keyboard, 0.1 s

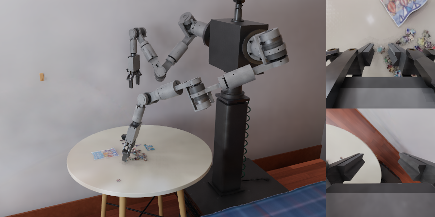R -189 658 2235, 0 100 1, 42 -1 91, 74. L -197 881 1667, -28 96 8, 27 0 96, 32. Camera 908, 0 34 94, 100 0 0

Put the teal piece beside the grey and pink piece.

L> w2
